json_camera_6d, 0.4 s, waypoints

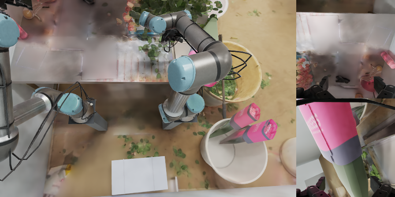R 246 -370 1023, 88 21 43, -43 -9 90, 88. L -500 -355 633, -9 -20 98, -100 2 -9, 88. Camera 1097, 7 -30 -95
{"right": {"position": [0.246, -0.370, 1.023], "rotation": [-0.231, 0.973, -0.010, -0.425, -0.092, 0.901], "gripper": 0.088}, "left": {"position": [-0.500, -0.355, 0.633], "rotation": [0.005, 0.980, 0.199, -0.995, 0.023, -0.092], "gripper": 0.088}}

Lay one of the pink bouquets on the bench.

{"right": {"position": [0.265, -0.357, 1.103], "rotation": [-0.293, 0.837, -0.463, -0.119, 0.448, 0.886], "gripper": 0.087}, "left": {"position": [-0.500, -0.355, 0.633], "rotation": [0.004, 0.980, 0.199, -0.995, 0.023, -0.092], "gripper": 0.088}}
